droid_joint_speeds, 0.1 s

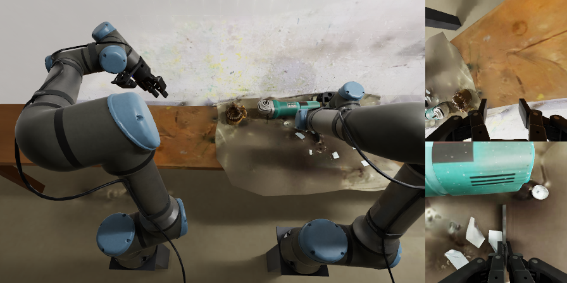R joints -93 -108 -122 -31 92 -4, 517 -445 20, 17 2 -98, 3 -100 -2, 6. L joints -70 -100 -97 -84 66 -135, 550 247 204, -6 -42 -90, 38 83 -41, 51. Camera -134 1 953, 52 3 -85, 3 -100 -1

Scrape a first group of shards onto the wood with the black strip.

[0.07, 0.01, -0.03, 0.02, 0.09, -0.04, 0.97, 0.00, 0.00, 0.00, 0.00, 0.00, 0.00, 0.42]
